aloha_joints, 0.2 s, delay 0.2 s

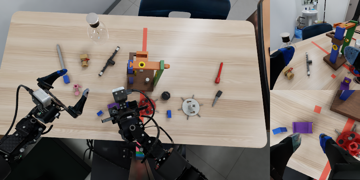R joints 3 -4 -50 87 3 -29 -59, 227 76 80, 43 25 -87, 37 -92 -8, 34. L joints 14 -70 32 86 -44 -18 -51, 281 214 231, 80 -61 2, -61 -80 -1, 92. Camera 143 19 762, 22 1 -98, 6 -100 0
[0.240, -1.230, 0.557, 1.496, -0.770, -0.308, -0.893, 0.99, 0.051, -0.065, -0.874, 1.524, 0.060, -0.497, -1.028, 0.37]

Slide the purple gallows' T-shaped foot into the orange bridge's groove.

[0.240, -1.230, 0.557, 1.496, -0.770, -0.308, -0.893, 1.00, 0.062, -0.074, -0.873, 1.480, 0.083, -0.491, -0.989, 0.35]
